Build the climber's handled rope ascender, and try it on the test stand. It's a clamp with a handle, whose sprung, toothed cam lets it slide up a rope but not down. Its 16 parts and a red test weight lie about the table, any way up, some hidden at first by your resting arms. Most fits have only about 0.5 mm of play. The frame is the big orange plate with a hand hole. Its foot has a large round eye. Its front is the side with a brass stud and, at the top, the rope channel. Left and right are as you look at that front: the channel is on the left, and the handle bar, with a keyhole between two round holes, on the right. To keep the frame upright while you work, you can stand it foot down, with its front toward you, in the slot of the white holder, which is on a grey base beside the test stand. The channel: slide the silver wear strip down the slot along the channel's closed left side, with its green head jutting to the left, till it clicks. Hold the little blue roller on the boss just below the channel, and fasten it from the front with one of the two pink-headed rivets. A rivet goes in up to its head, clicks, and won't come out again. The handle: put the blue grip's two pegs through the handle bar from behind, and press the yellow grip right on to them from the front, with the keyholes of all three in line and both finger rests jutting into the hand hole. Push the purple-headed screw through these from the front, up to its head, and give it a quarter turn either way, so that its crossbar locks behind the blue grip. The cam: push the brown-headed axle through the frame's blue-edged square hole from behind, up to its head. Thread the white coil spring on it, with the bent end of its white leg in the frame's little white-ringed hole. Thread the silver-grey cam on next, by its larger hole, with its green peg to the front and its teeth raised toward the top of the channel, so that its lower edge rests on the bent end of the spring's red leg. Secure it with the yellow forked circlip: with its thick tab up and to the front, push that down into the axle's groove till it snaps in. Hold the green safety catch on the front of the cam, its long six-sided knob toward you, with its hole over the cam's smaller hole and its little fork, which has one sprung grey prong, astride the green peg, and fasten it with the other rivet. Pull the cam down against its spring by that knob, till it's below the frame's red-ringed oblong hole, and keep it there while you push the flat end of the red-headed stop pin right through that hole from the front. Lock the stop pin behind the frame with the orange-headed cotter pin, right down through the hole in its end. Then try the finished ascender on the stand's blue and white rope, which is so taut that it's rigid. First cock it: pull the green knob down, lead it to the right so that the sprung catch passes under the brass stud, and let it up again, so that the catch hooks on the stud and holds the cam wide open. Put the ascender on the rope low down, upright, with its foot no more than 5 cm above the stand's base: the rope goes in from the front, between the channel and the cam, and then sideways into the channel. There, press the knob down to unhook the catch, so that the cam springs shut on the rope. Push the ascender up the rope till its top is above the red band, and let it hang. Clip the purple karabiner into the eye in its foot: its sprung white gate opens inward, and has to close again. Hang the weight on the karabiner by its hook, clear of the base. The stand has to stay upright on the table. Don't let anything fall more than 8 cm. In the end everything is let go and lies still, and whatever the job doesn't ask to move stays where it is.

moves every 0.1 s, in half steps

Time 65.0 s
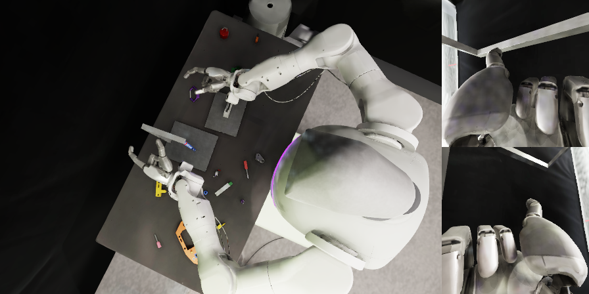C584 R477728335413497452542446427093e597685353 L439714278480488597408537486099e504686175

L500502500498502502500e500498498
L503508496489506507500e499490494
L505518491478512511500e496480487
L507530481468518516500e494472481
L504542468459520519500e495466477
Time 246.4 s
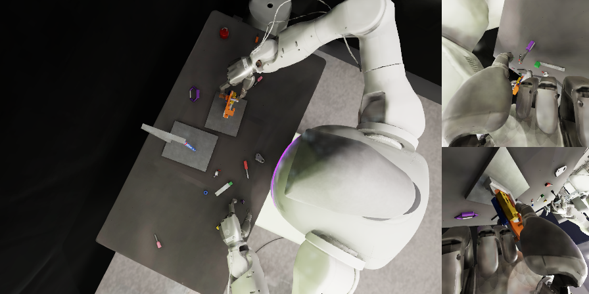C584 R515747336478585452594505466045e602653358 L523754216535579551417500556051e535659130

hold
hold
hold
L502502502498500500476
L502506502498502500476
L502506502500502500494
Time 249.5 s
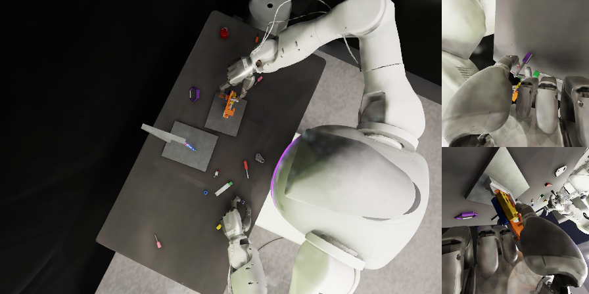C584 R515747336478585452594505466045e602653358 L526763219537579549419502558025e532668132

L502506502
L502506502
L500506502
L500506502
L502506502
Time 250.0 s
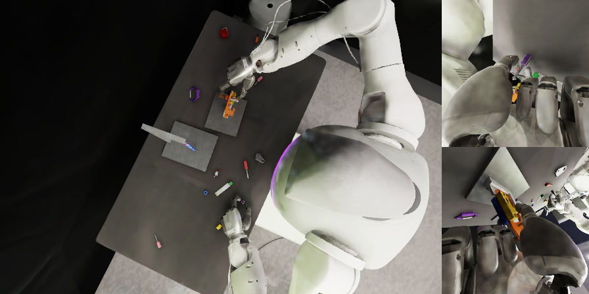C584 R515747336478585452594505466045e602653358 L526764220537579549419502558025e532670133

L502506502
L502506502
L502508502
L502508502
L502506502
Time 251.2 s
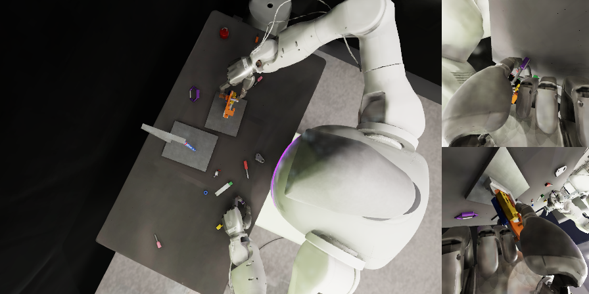C584 R515747336478585452594505466045e602653358 L527767221537579549419502558010e531671133

L500500500500500500492
L500500500500500500492
L500500500500500500492
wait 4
L500476500
L500454500
L496448499
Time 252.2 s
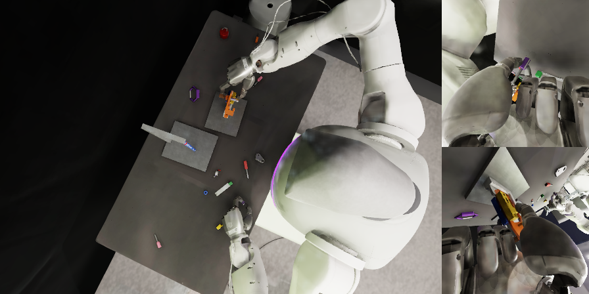C584 R515747336478585452594505466045e602653358 L527760221537579549419502558010e532667132

L496448499
L498472500
L498494500
hold
hold
L497498510502500498492e498508502
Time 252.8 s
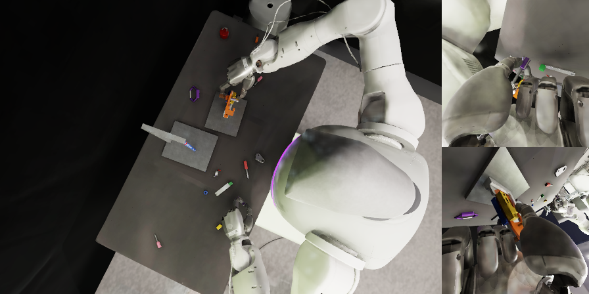C584 R515747336478585452594505466045e602653358 L527755221537579549419502558010e533664132

L493494541509500493492e489530509
L489486583518502486492e480556517
L488474619527502479492e472578531
L489456644534504474492e466590546
L495432661538506471492e464594560
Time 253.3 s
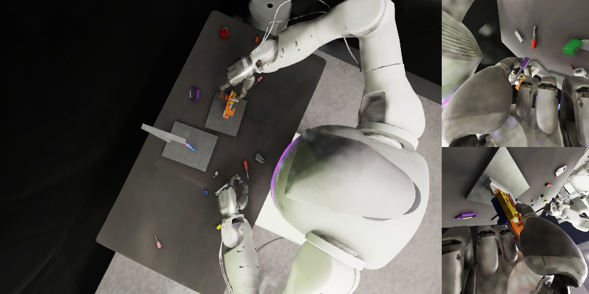C584 R515747336478585452594505466045e602653358 L524750245549562562420503560010e528678137

L502410666538510469492e464590574
L510396657540514469492e467584582
L514388637538514471492e471570585
L516394611534514472492e478554578
L514412580527512479492e484538562
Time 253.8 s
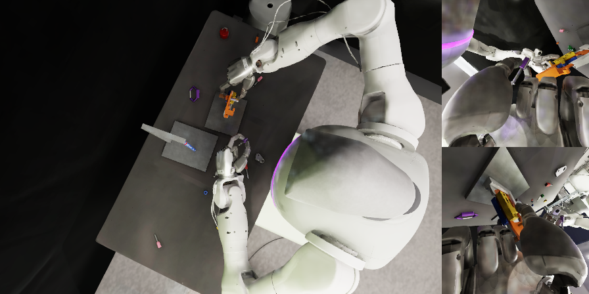C584 R515747336478585452594505466045e602653358 L525722284569518570429503570010e519699159

L510444546516508488492e491520539
L504478517506504497492e496506516
L501496504
hold
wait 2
R505502511500500500505
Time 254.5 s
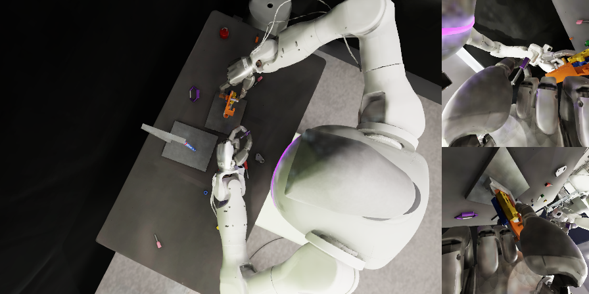C584 R515747336478585452594505466046e602653358 L526717288572513569431502572010e518701163

R509504521500500500505
R513506526
R511506524
R513508522498500498500
R515510520497502496500
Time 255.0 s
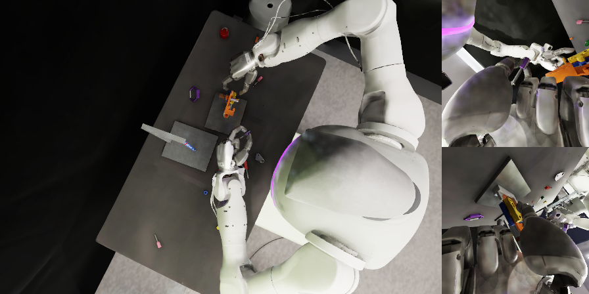C584 R518748342479585451594504466049e604654359 L526717288572513569431502572010e518701163

R517510520495504495500
R511506511e516512504
R514508500493506493500e518512504
R523514497487510488500
R525516495486510486500
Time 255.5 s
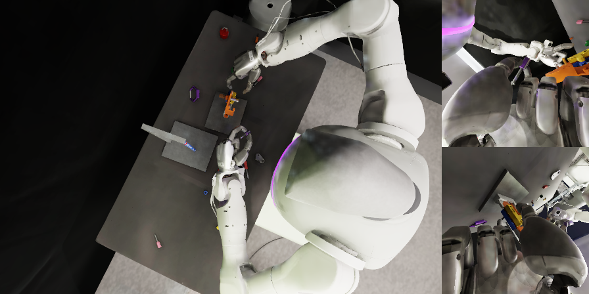C584 R522751344481583447592496461049e607657360 L526717288572513569431502572010e518701163

R517510496491506491500
R517510496491506491500
R521512493487508488500
R523512491486510486500
R519510494489508489500
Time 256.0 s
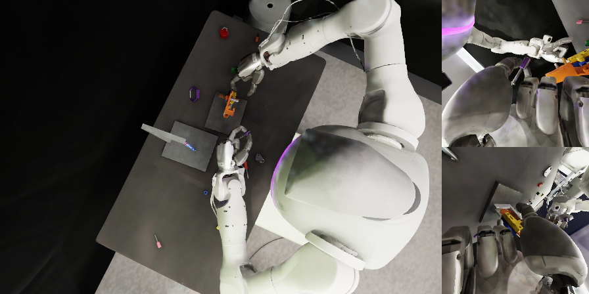C584 R528754342486578439587480456049e610658360 L526717288572513569431502572010e518701163

R519508494489506490500e518514502
R521510491485508488500e522516503
R526512489486510486500
R517506492489506490500
R517506492489506490500
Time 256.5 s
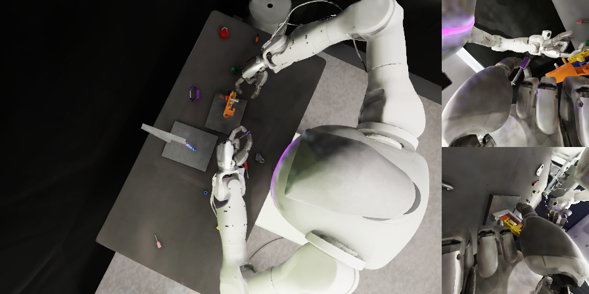C584 R533756340489571431582467453049e613660360 L526717288572513569431502572010e518701163

R522506489485508488500
R526508489483510488500
R517506492489506490500
R517504490489506490500
R520502486483508488500
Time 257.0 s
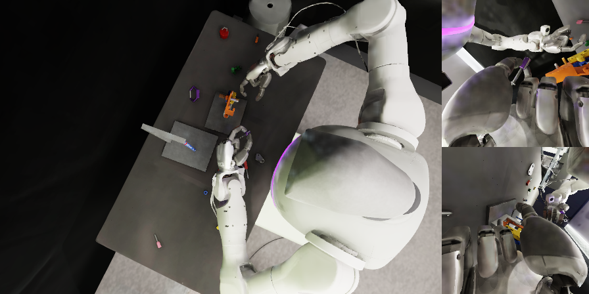C584 R539757336491563423574452453049e615661360 L526717288572513569431502572010e518701163

R524504487481508487500
R515504492489504492500e516512500
R515502490489506492500e518512500
R522500487485508488500
R524500485482508485500
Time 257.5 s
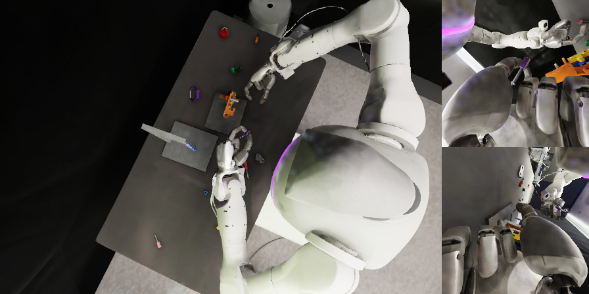C584 R544758333492552415566439456049e619663360 L526717288572513569431502572010e518701163

R513500492489506492500
R513500490489506492500
R520498485483508490500
R522498485481508489500
R520496485479508487500
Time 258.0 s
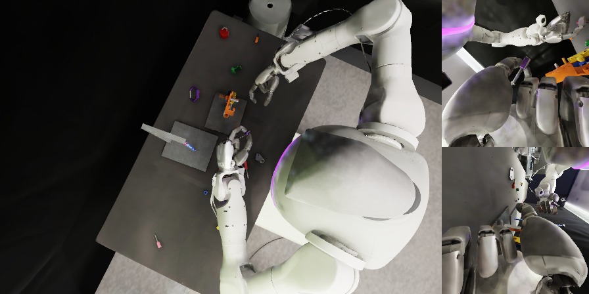C584 R549757329490540409557427462049e621663360 L526717288572513569431502572010e518701163

R520494483479508487500
R520494485481508489500e520510499
R520492485479508489500e520510499
R520490485477508489500
R516490486481508491500
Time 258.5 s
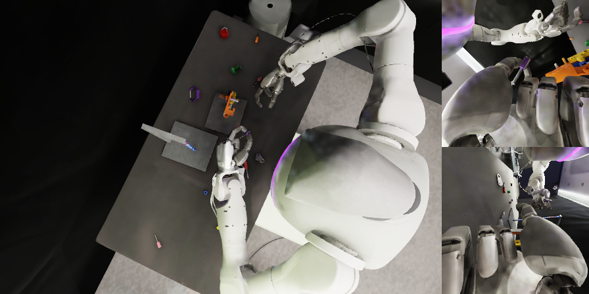C584 R554755325487524404547416472049e625665360 L526717288572513569431502572010e518701163

R518486484475510489500
R523480481470510486500
R523478481469510488500
R520476483467512488500
R506482483474510495500
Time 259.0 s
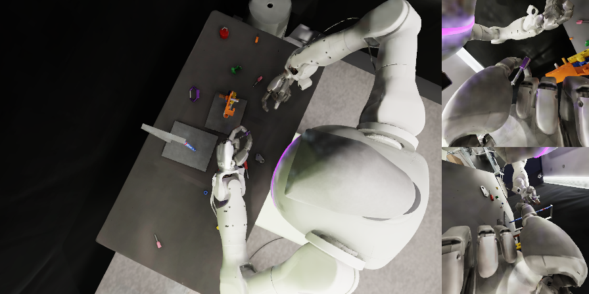C584 R559749319478498403535407494049e628666359 L526717288572513569431502572010e518701163

R492488481484506500500
R485490478488502502500
R485490478486502502500
R486490480486504500500
R486490482490504501500e496512499
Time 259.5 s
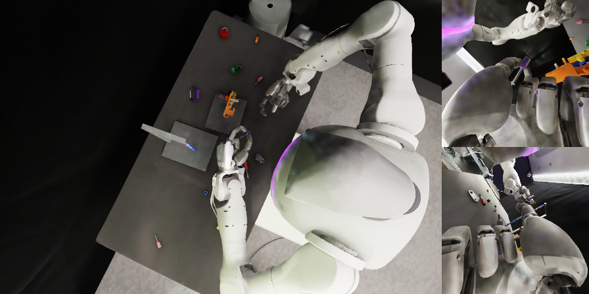C584 R556746314474486404536407504049e625667360 L526717288572513569431502572010e518701163

R485490480490504503500e496514499
R485492480488504502500
R483492480487502504500
R483492480489502505500
R485490480490504503500
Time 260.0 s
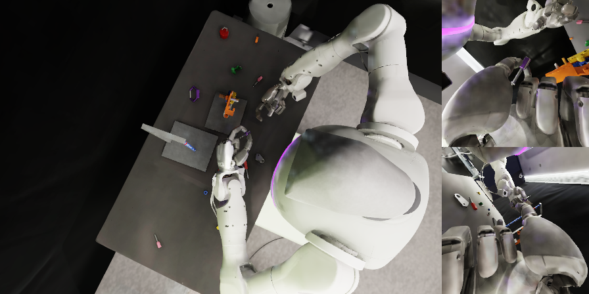C584 R551743308472474408539409514049e621671359 L526717288572513569431502572010e518701163

R484490482488506502500e498518498
R482490482487506504500e501522496
R484490482488506502500
R482490482486506502500
R484490482488504502500
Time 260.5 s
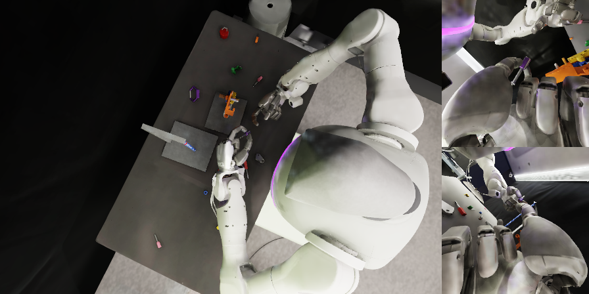C584 R547740304468463413542412521049e619674359 L526717288572513569431502572010e518701163

R484488484485506504500
R482486484483508504500e503526494
R482488484484508502500e507528493
R485490488484508502500
R479484487477514503500
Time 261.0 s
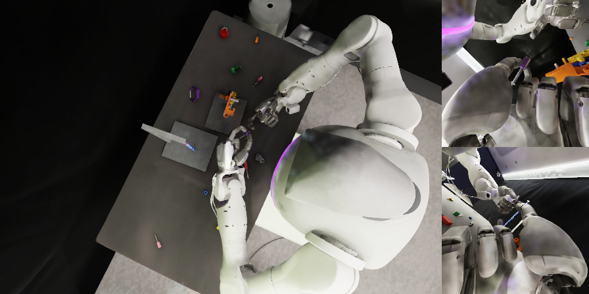C584 R542737299464450421547417531049e618680358 L526717288572513569431502572010e518701163

R474478486471518504500
R475480491471520504500e504538486
R478482497471520502500e514538486
R481480489482512500500
R479468479492506501500
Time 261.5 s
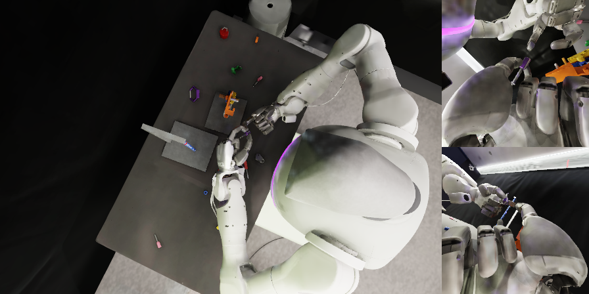C584 R535730296454432443555427541049e617687355 L526717288572513569431502572010e518701163

R488480486
R496496497e510506497
Re510506497
hold
hold
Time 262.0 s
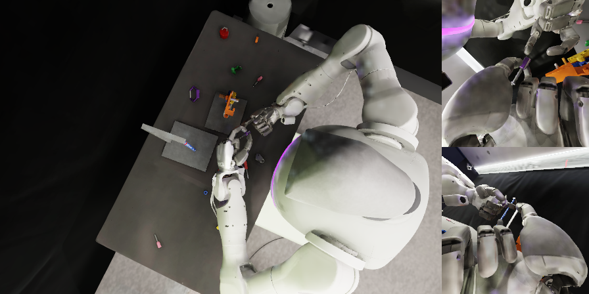C584 R533728295454432443556428541049e618688355 L526717288572513569431501572010e518701163

hold
R493488489500502500477
R487474478500504500477
R485472480500504500492
R486478484e517510494
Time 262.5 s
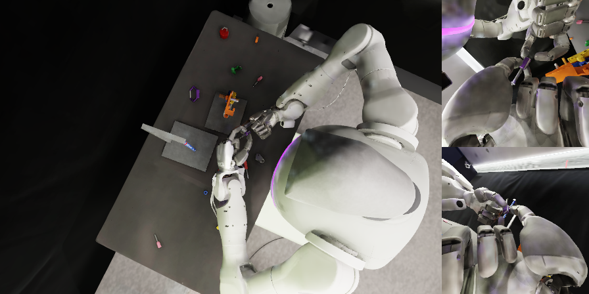C584 R531723291452432444556428540026e618687355 L526717288572513569431501572010e518701163

R488482486e519514492
R492486487
R495492493
hold
hold
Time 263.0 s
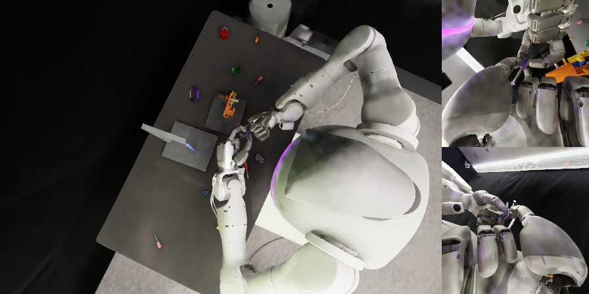C584 R529721289452432444556428540026e620689354 L526717288572513569431501572010e518701163

hold
R500500500500502500473
R500500500500502500473
R500500500500500500492
R500500500500500500492
R500500500500500500492
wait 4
L498500500500498500519
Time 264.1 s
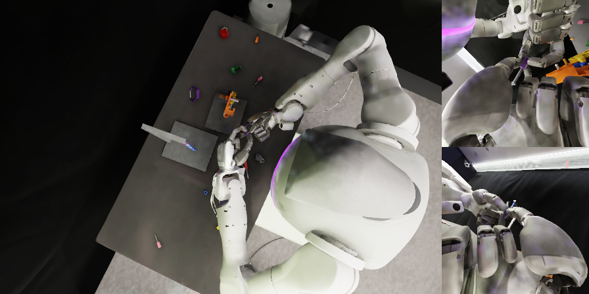C584 R529721289452432444557427539011e620689354 L527717288572513569431501572010e518701163

L498500500500498500519
L498502500498500500512
hold
hold
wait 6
L493504493
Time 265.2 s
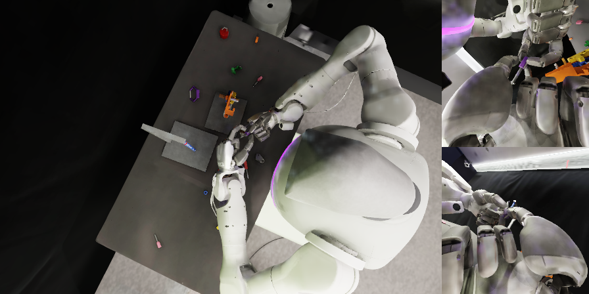C584 R529721289452432444557428539011e620689354 L526717288572513569431502572023e518701163

L488506486
L488506486
L489506489
L491506489
L491506489
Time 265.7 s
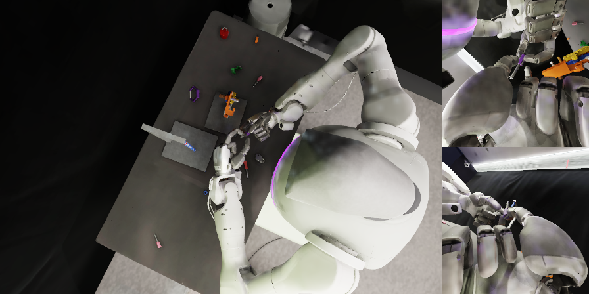C584 R529721289452432444557428539011e620689354 L523719285571513569431502572023e519700161

L491506491
L493504493
L493504493
L495504493e511508495
L497502494e511510495
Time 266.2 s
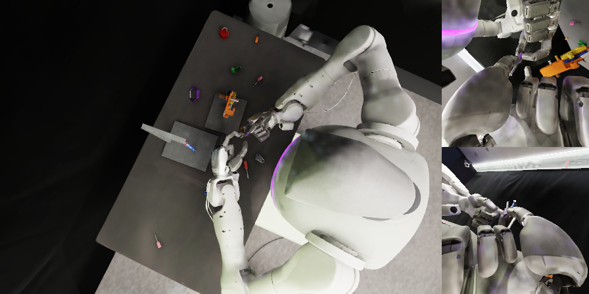C584 R529721289452432444557428539011e620689354 L521720283572513569431502572023e520700160

L497504496
L495504495
L497502496
L497502496
L497502496
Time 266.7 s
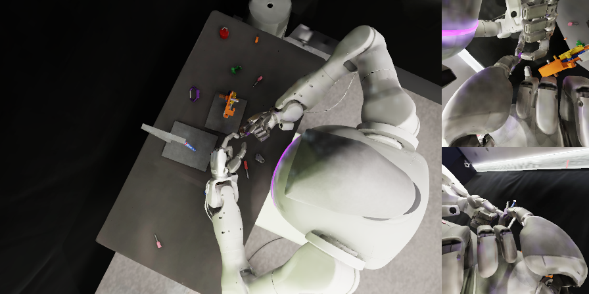C584 R529721289452432444557428539011e620689354 L520721282571513569431502572023e520700159

L497504494
L497504494
L495502495
L495502495e510510497
L497502496e512510498
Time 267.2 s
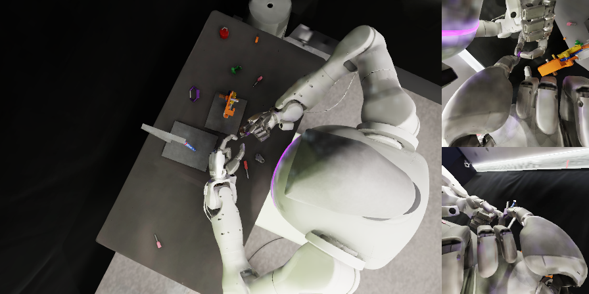C584 R529721289452432444557428539011e620689354 L519722280571513569431502572023e521701158

L499504496
hold
hold
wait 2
R503508508501506494492
R506516517502512488492
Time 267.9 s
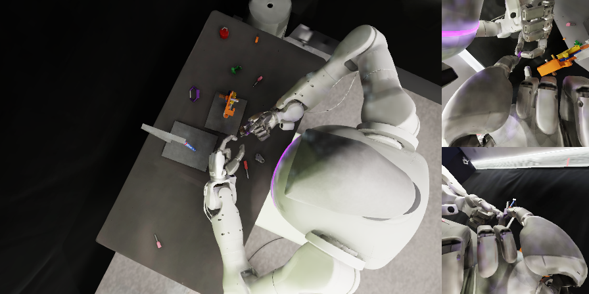C584 R529722290448434446556426537011e622688354 L518722280571513569431502572023e522701158

R507520521502514486492
R506514517502512488492
R504514515502512488492e529504496
R506518519502514488492e533504494
R507522521502514486492
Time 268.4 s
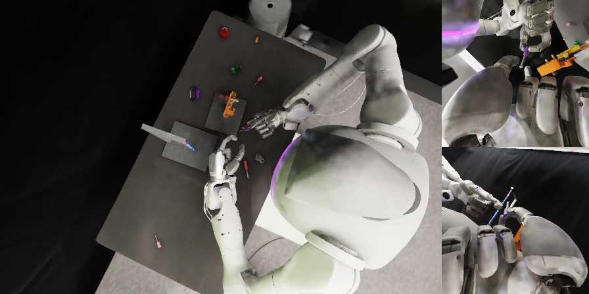C584 R531727295434442452551419530011e628687354 L518722280572513569431502572023e522701158

R506516517502512488492
R506514515502512488492
R506518517502514486492
R506520519502514486492
R506516517502512488492e523502493
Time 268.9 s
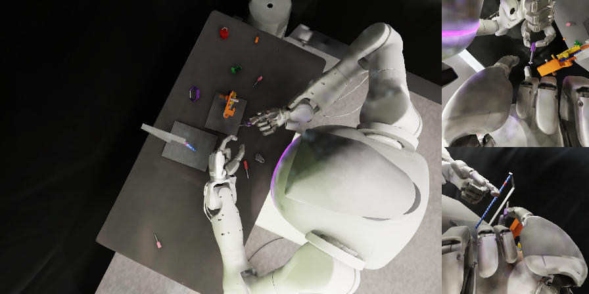C584 R532731300423451460544413523011e631686354 L518722280572513569431502572023e522701158

R506514517502512488492e525504493
R508518517502514486492
R506520519502514486492
R504516517501510490492
R504514517501512490492
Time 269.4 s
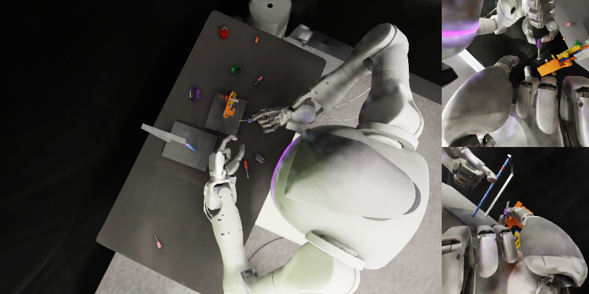C584 R533736304413460469536408517011e635685353 L518722280572513569431502572023e522701158

R506518519502514486492
R508518519502514486492
R506514517502512488492e517504492
R504514515502512488492e519506492
R508520517502514486492
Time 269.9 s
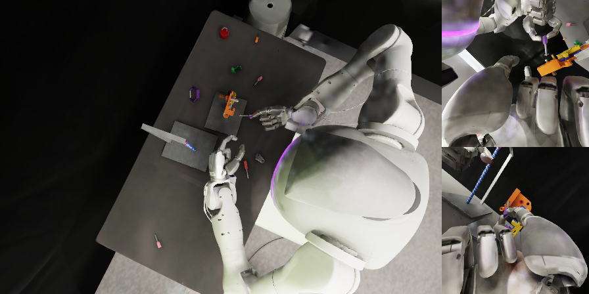C584 R535740309406472480526404511011e638686352 L518722280572513569431502572023e522701158

R506520519502514486492
R504514515501510490492
R506514515501510490492
R508518519502514486492
R508520519502516484492
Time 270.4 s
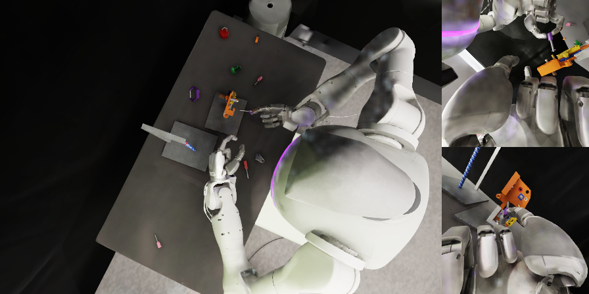C584 R536745315402483492516402507011e642688350 L518722280572513569431502572023e522701158

R506516513500512488492
R506516513499510490492
R506518517502512488492
R506518517502514486492
R504516515502512488492
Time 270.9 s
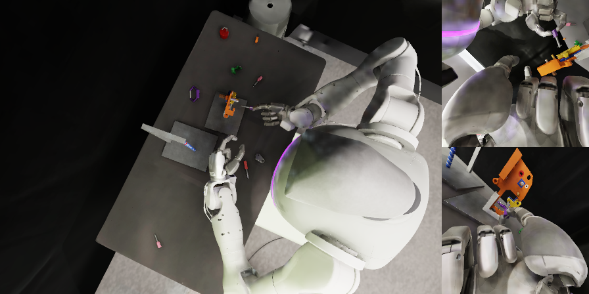C584 R537749319400495503505400504011e647693345 L518722280571513569431502572023e522701158

R503510506499506494492
R503508506499506494492
R503510510501508492492e520522474
R505512511501508492492e520524470
R505512511501508492492
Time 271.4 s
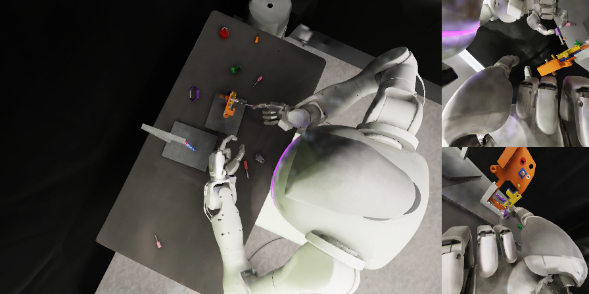C584 R538752322401501510499400504011e651697339 L518722280572513569431502572023e522701158

R503510508501508492492
R501508508501506494492
R501506506501506496492e516520470
R497504506e519524466
R496504501
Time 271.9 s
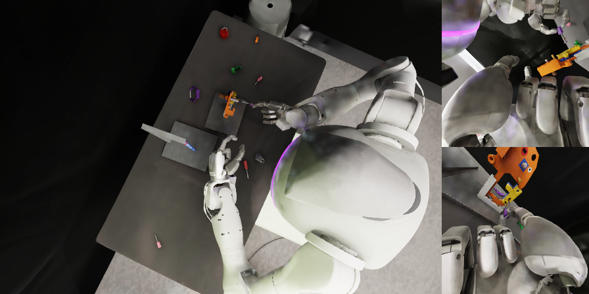C584 R538753324401505515495400503011e653702334 L518722280572513569431502572023e522701158

R494502503
R494500503
R494500503500500498492e512520469
R494502503e513524463
R496504503
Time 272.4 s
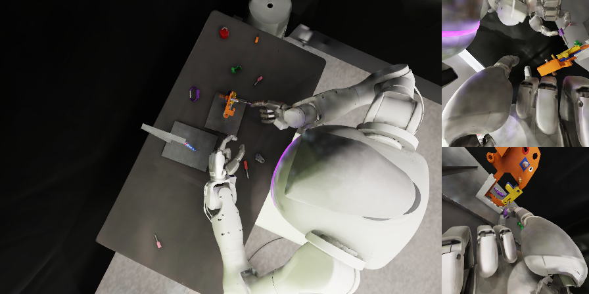C584 R536754324401506515495400503011e654705329 L518722280572513569431502572023e522701158

R494500503
R494500503
R494502501498502498492e503518476
R494502501e506520471
R494502501
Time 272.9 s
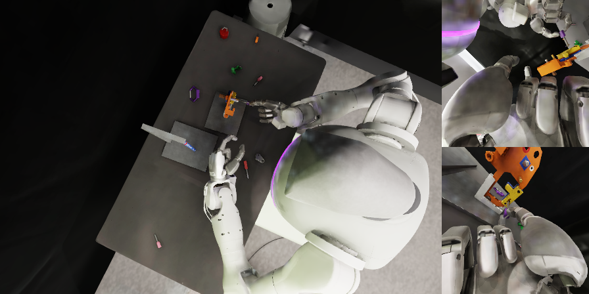C584 R535754325402507516494400504011e654708326 L518722280572513569431502572023e522701158

R496500503
hold
hold
hold
hold
L495510505502500512536
